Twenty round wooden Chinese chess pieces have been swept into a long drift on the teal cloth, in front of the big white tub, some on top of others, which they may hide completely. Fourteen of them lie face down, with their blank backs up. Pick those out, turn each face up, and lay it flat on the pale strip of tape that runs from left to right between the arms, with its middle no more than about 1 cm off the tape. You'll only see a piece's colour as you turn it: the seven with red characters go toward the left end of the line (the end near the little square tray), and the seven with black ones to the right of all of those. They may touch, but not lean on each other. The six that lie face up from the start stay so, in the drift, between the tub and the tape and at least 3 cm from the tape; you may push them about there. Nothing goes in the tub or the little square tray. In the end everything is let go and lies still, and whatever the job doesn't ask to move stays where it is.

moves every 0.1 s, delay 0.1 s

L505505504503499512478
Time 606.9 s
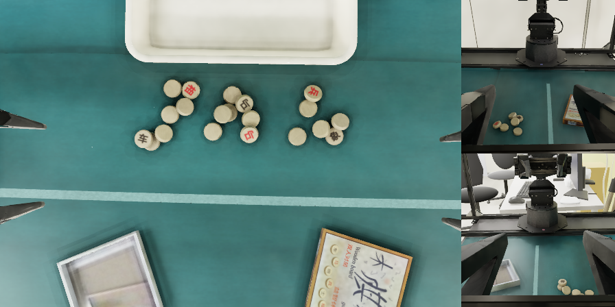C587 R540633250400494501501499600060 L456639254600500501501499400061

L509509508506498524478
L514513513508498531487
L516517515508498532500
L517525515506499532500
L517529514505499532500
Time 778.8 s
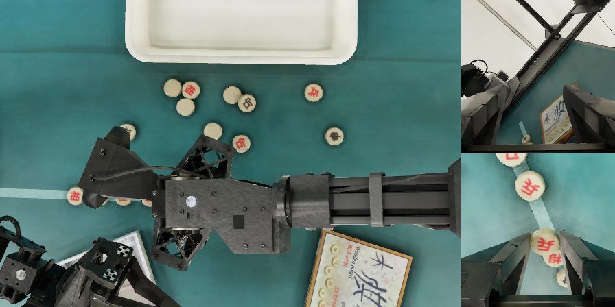C587 R486711245500600499536501593021 L484669212592500462473571435044

R498510502
R498510502
R498507503
R498506502
R498505502
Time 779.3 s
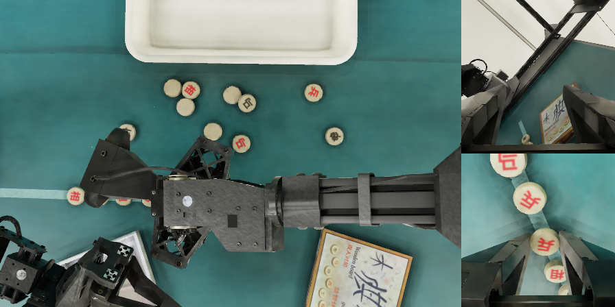C587 R486716245501600499536500593021 L484669212592500462473571435045

R498505503
R498502502500501500514
R498501502500501500511
R499500502500501500507
hold
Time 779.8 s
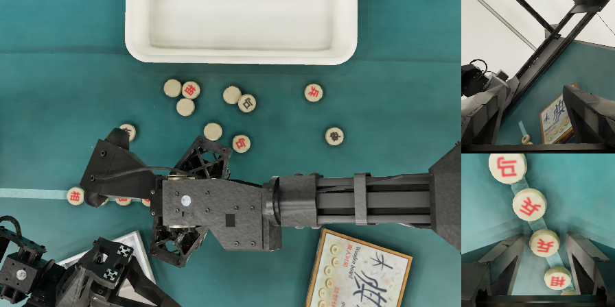C587 R485717245501600499536500593032 L484669212592500462473571435045

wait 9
R500488501
R500476501
R501462515500503501507
R502450528500506503507
R502462543500510504500
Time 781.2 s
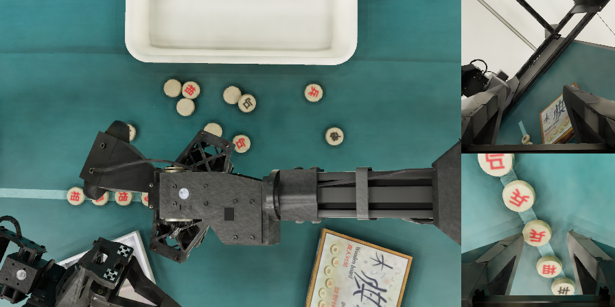C587 R487710249504600499540499592038 L484669212592500462473571435045

R504482549500511504500
R506501540500509503500
R507509529500507502500
R506509514500503502500
R505508506500502501500
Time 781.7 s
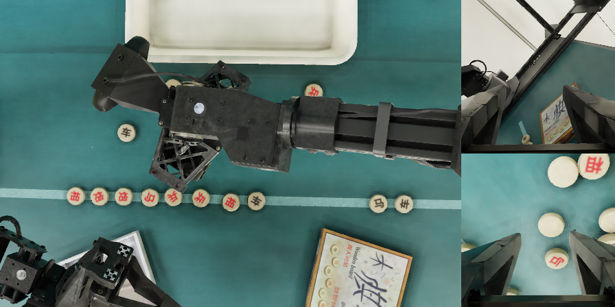C587 R489711268501600499552500585038 L484669212592500462473571435045

R503506500
R503505499
R503503498
R503501498
R503500498
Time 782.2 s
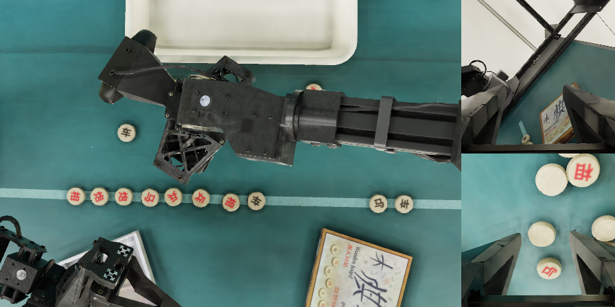C587 R489712268500600499553501585038 L484669212592500462473571435045

R503501497
R502500497
R501499496
R501499497
hold
R500498499
R500498498
